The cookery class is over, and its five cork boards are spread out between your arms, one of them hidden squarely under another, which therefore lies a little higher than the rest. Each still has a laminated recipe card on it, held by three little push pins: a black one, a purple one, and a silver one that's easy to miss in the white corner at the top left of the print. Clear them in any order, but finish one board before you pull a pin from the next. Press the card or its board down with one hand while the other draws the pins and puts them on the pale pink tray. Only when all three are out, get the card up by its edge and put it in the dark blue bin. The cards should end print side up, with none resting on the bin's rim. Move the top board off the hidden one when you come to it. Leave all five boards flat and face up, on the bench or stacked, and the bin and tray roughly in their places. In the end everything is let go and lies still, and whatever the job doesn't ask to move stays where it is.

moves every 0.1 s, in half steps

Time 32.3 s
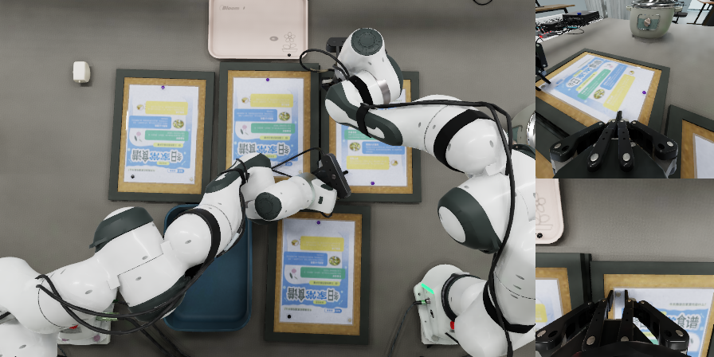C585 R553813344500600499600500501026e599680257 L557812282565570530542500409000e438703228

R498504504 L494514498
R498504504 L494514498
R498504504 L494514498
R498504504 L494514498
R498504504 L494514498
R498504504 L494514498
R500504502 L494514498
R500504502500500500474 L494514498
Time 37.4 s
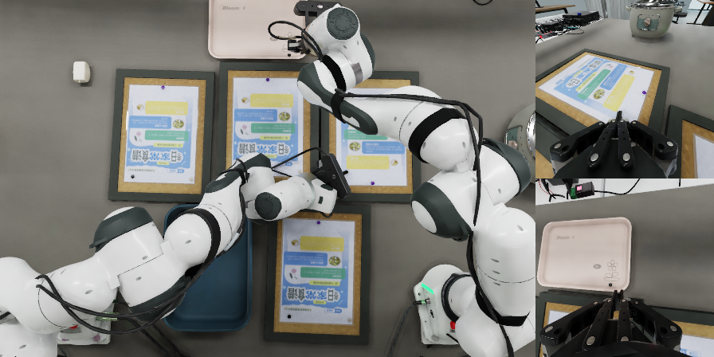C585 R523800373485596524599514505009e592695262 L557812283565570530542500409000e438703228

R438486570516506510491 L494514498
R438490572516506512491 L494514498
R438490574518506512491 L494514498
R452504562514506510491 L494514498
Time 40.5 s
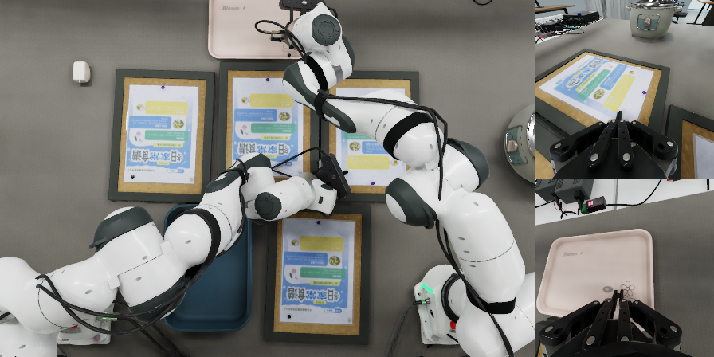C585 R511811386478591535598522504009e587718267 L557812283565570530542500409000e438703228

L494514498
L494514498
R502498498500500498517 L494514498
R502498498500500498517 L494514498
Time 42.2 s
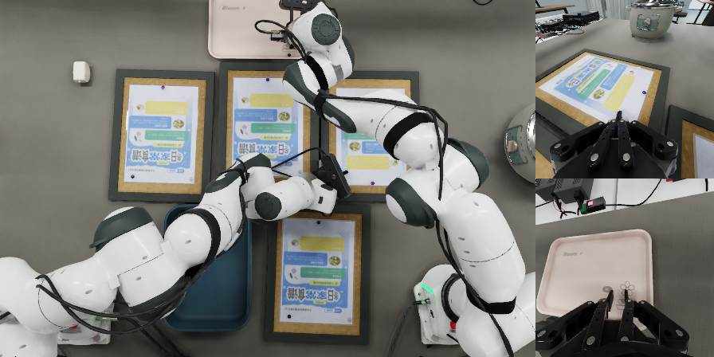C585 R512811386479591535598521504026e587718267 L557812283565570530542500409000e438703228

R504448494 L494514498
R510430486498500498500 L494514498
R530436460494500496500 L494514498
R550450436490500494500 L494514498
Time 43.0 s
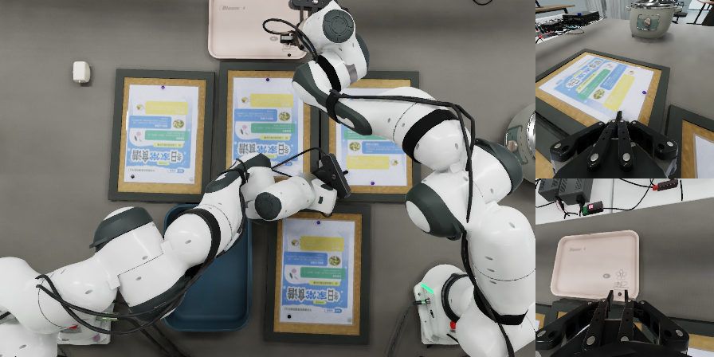C585 R520797376482594530598518503026e591695262 L557812283565570530542500409000e438703228

R568498418494500496500 L494514498
R566498418494498496500 L494514498
R566498418494498498500 L494514498
R570498414494498498500 L494514498
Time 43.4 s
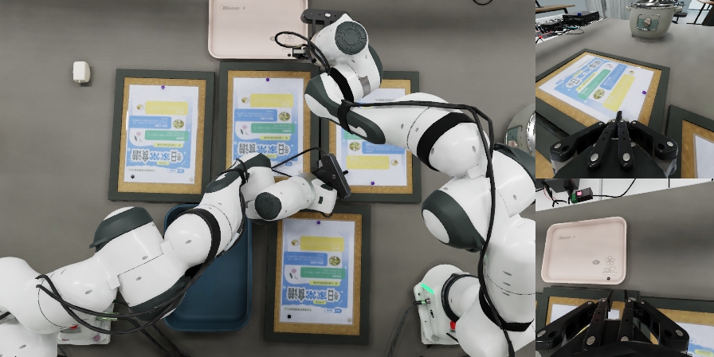C585 R529798365485595526599516501026e594684257 L557812283565570530542500409000e438703228

R558496428 L494514498
R558494424496498498500 L494514498
R558494420496496498500 L494514498
R562494414494496498500 L494514498
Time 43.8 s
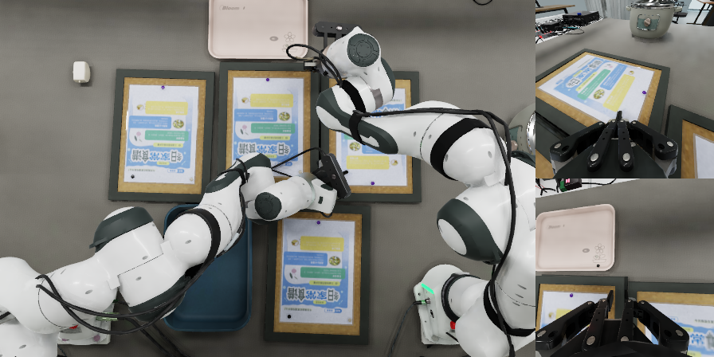C585 R537798355487596523599514500026e598676253 L557812283565570530542500409000e438703228

R552494428 L494514498
R554492426496496498500 L494514498
R554492422496494498500 L494514498
R556494414496494498500 L494514498
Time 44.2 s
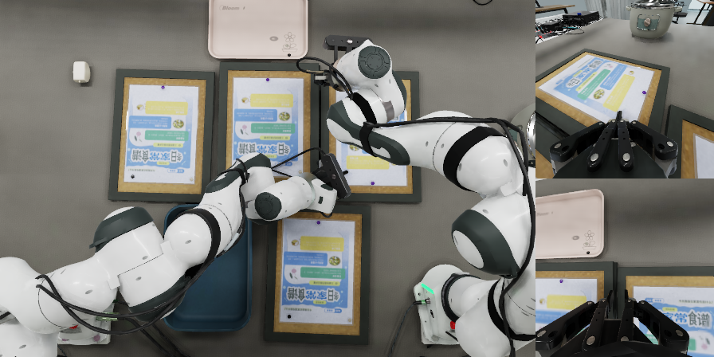C585 R544798345489598519599511499026e601670248 L557812283565570530542500409000e438703228

R548492428498494500500 L494514498
R548492424498494500500 L494514498
R550490420498494498500 L494514498
R552492412496494498500 L494514498
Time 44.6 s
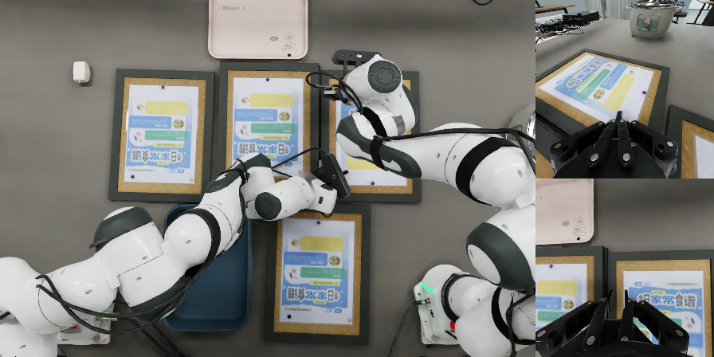C585 R551798334491598516600509499026e604664243 L557812283565570530542500409000e438703228

R544490428498494500500 L494514498
R542488424498494500500 L494514498
R542488422498494500500 L494514498
R546490412496494498500 L494514498
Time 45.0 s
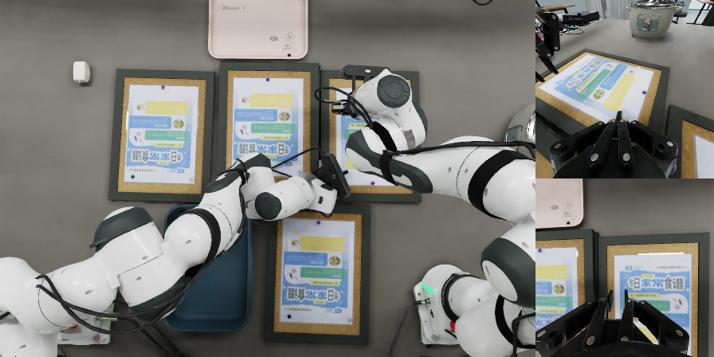C585 R557798324493599513600507499026e607659237 L557812283565570530542500409000e438703228

R536490426 L494514498
R534488422498494500500 L494514498
R532488418498496500500 L494514498
R534488410498496500500 L494514498
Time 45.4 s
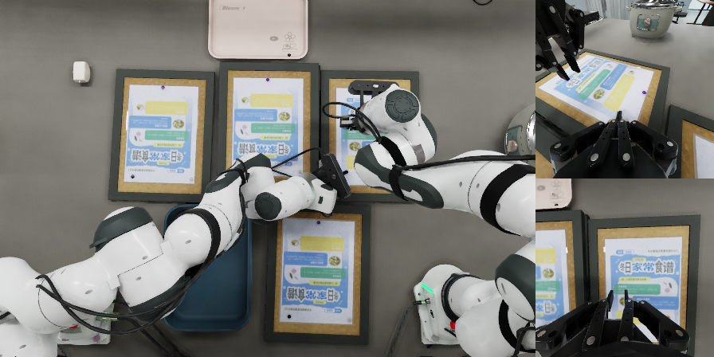C585 R562798314495599510600505499026e610656232 L557812283565570530542500409000e438703228

R528488424 L494514498
R528488420498496500500 L494514498
R528488416498496500500 L494514498
R530490408496498498500 L494514498
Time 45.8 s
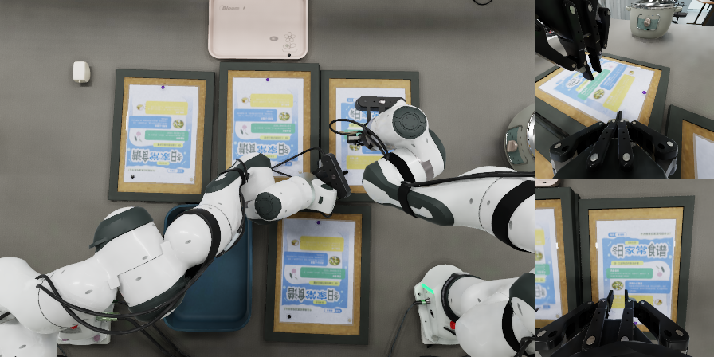C585 R568798301497600506600503500026e614652225 L557812283565570530542500409000e438703228

R524490422 L494514498
R524490420498498500500 L494514498
R526492416498498500500 L494514498
R530496408496500498500 L494514498
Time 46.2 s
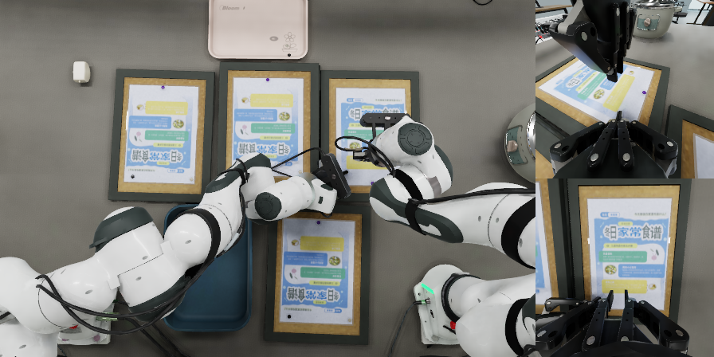C585 R572799290499600503600501500026e616650220 L557812283565570530542500409000e438703228

R524494422 L494514498
R520506430498500500500 L494514498
R516516442 L494514498
R514524450500500500500 L494514498
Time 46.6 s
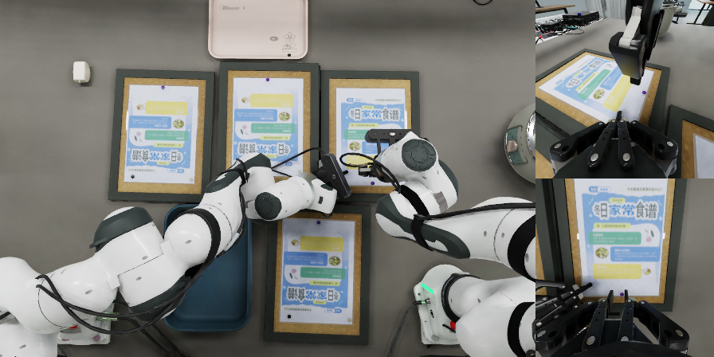C585 R576802280501600500600499500026e618648216 L557812283565570530542500409000e438703228

R506518466 L494514498
R500520478 L494514498
R494522490 L494514498
R492526494 L494514498
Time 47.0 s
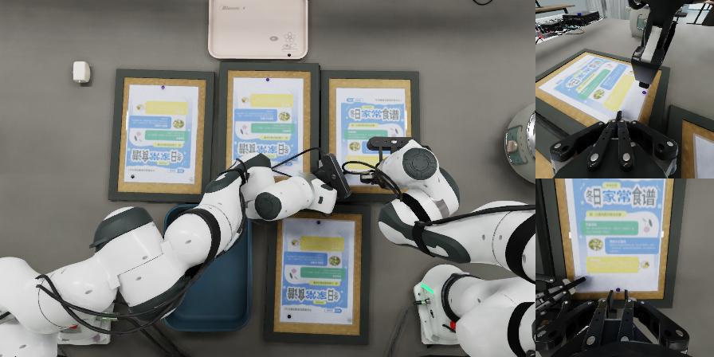C585 R578804276502600500600498500026e618648216 L557812283565570530542500409000e438703228

R492528496502498502500 L494514498
R490526498 L494514498
R490526502 L494514498
R488526504 L494514498
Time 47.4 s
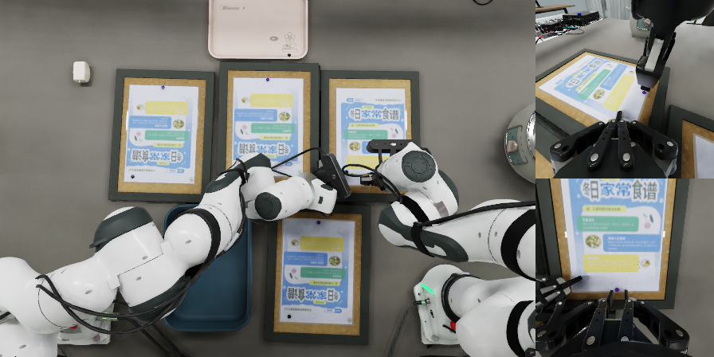C585 R579807275502600499600498500026e617649218 L557812283565570530542500409000e438703228

R488528506 L494514498
R488528506 L494514498
R488524506 L494514498
R488518508 L494514498
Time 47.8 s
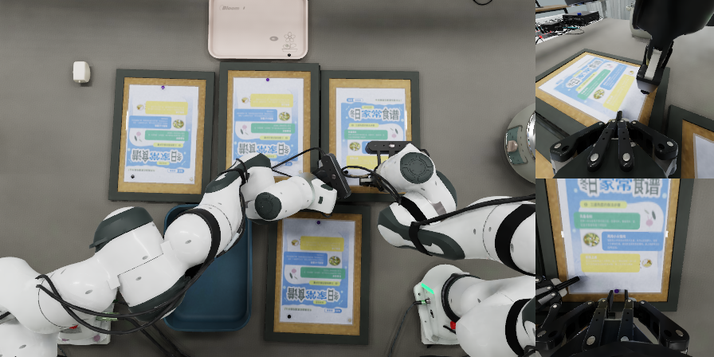C585 R579809274502600499600498501026e616650220 L557812283565570530542500409000e438703228

R488514508 L494514498
R488510510 L494514498
R488508510 L494514498
R488508510 L494514498
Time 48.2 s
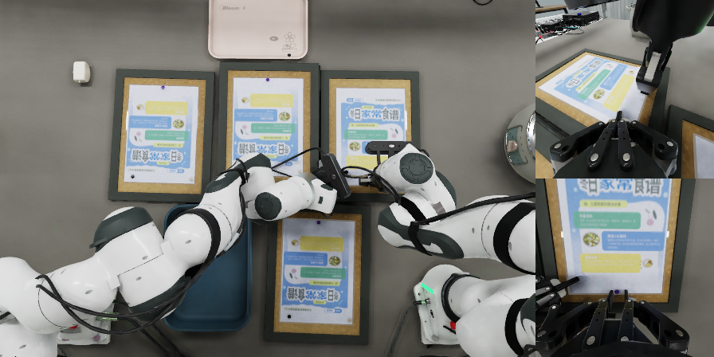C585 R578810275501600500600499501026e615650221 L557812283565570530542500409000e438703228

R490508508 L494514498
R492506506 L494514498
R494504504 L494514498
R496502502 L494514498
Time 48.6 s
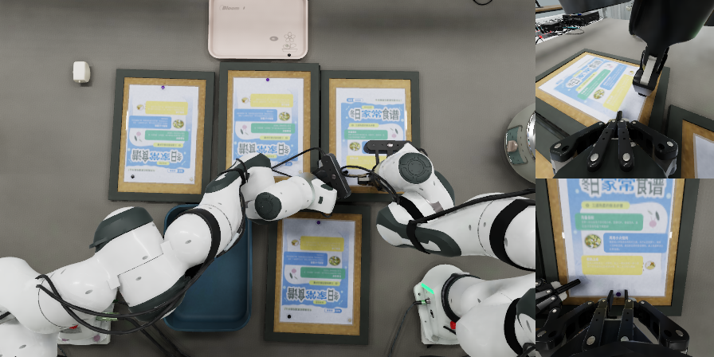C585 R577811276501600500600499501026e614651222 L557812283565570530542500409000e438703228

L494514498
L494514498
L494514498
L494514498
L494514498
L494514498
L494514498
L494514498
L494514498
L494514498
R500498498 L494514498
L494514498
R498498498 L494514498
R496500498 L494514498
R494500498 L494514498
R494502498 L494514498
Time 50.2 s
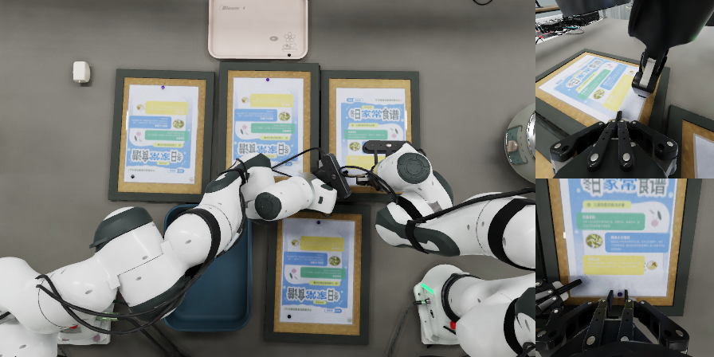C585 R577811275501600500600499501026e614651222 L557812283565570530542500409000e438703228

R494504498 L494514498
R496506500 L494514498
R496508500 L494514498
R496510500 L494514498
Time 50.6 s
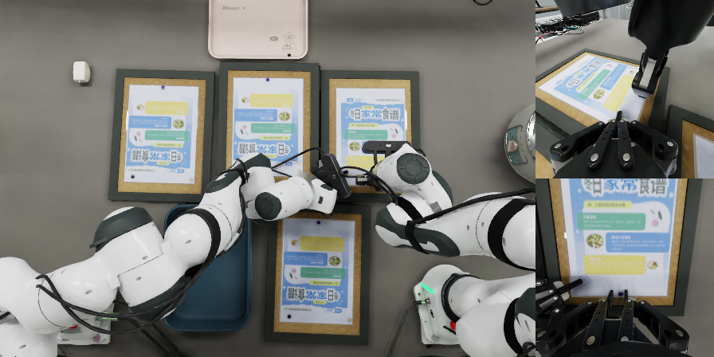C585 R576811275501600500600499500026e614651222 L557812283565570530542500409000e438703228

R498512500 L494514498
R498512498 L494514498
R498514498 L494514498
R498514498 L494514498
R498512498 L494514498
R498512498 L494514498
R498510500 L494514498
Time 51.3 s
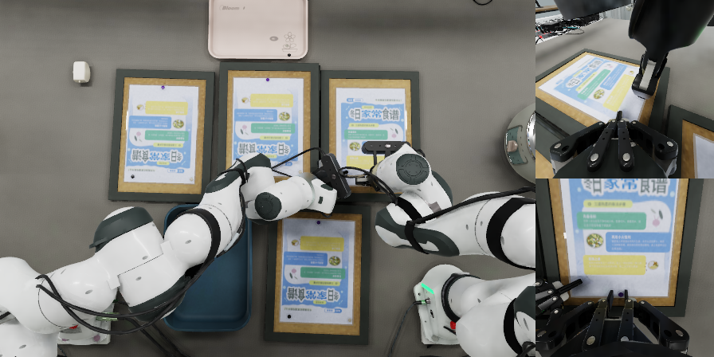C585 R576812275501600500600499501026e614651223 L557812283565570530542500409000e438703228

R498510500 L494514498
R498506500 L494514498
R498504502498502502474 L494514498
R498500504500502502474 L494514498
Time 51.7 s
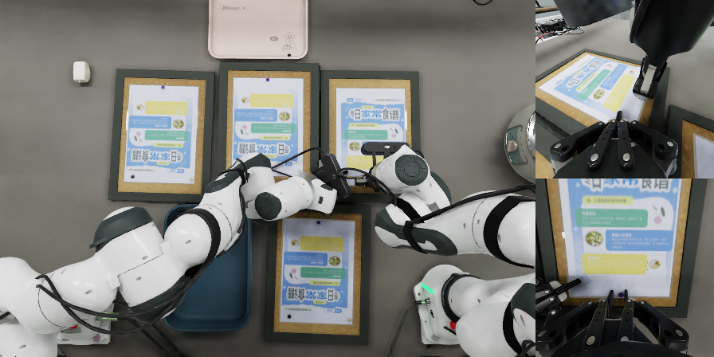C585 R576813275501600500600499501017e613652224 L557812283565570530542500409000e438703228

R500500504500502502475 L494514498
R498500502498500500491 L494514496
R498500502498500500491 L494514496
R498500502498500500491 L494514496
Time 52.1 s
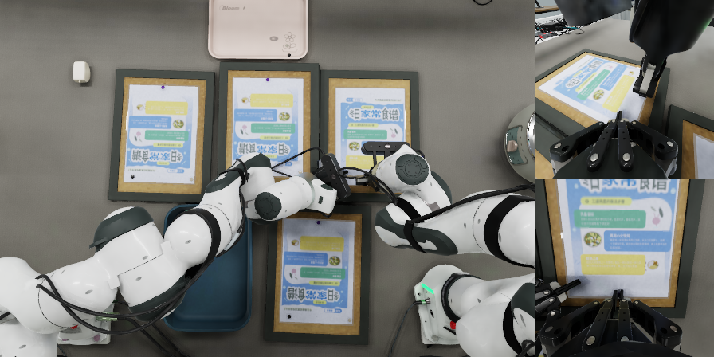C585 R576813275500600500600500500009e613652224 L557812283565570530542500409000e438703228

L494514496
L494514496
L494514496
L494514496
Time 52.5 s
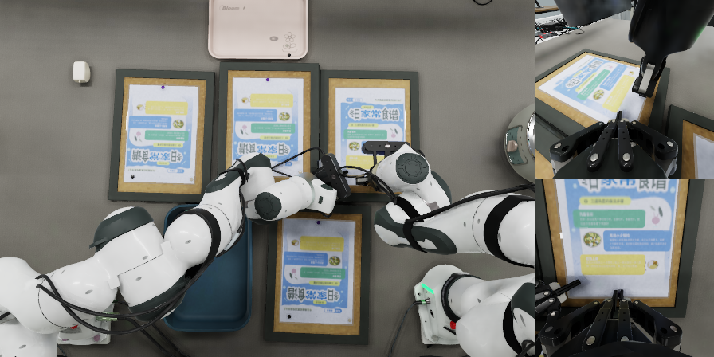C585 R576813275500600500600500500009e613652224 L557812283565570530542500409000e438703228

L494514496
L494514496
L494514496
L494514496
L494514496
L494514496
L494514496
L494514496
L494514496
L494514496
L494514496
L494514496
L494514496
R498488500 L494514496
R498476500 L494514496
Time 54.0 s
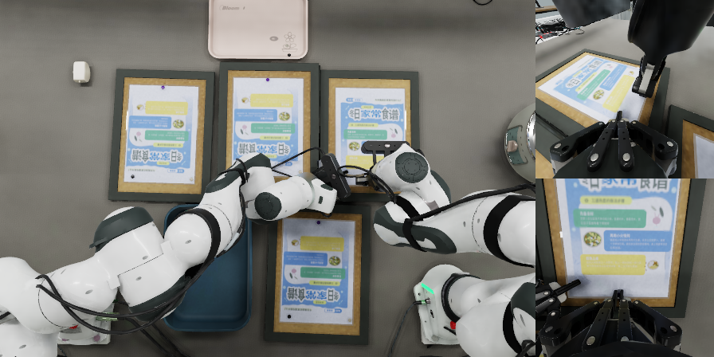C585 R576813275501600499600499500009e613652224 L557812283565570530542500409000e438703228

R498458502 L494514496
R498440502 L494514496
R496422506504500502491 L494514496
R494406512508500504491 L494514496
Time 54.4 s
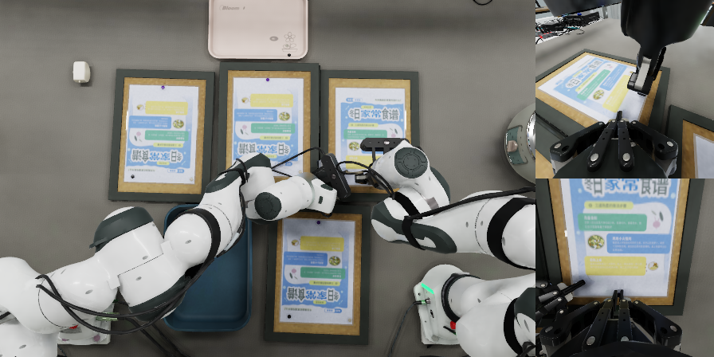C585 R574809277500600498600500500009e614651222 L557812283565570530542500409000e438703228

R492410530510500504491 L494514496
R496422544510500504491 L494514496
R500440550508500504491 L494514496
R498460562506502502491 L494514496
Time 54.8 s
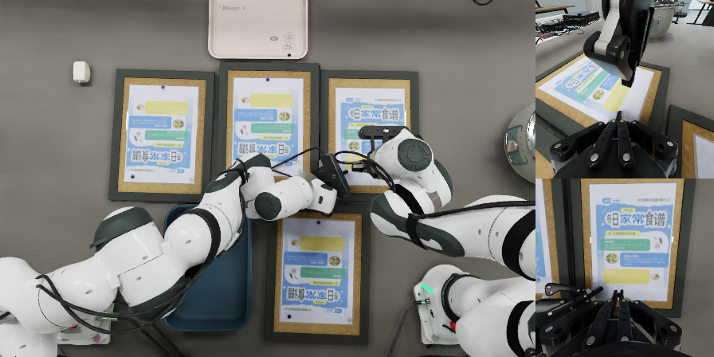C585 R570799285497600504600503501009e617649217 L557812283565570530542500409000e438703228

R496474570506502502491 L494514496
R492484578506502502491 L494514496
R496496562 L494514496
R496504566504500500491 L494514496
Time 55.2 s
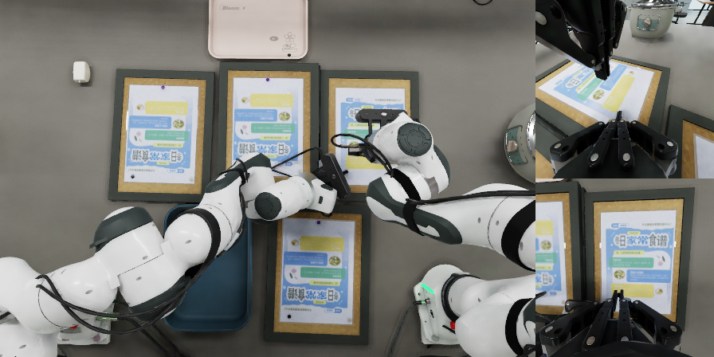C585 R566796296494599508600506501009e616650220 L557812283565570530542500409000e438703228

R494506572506500500491 L494514496
R490504584508500502491 L494514496
R496502572508500502491 L494514496
R494504576508500502491 L494514496
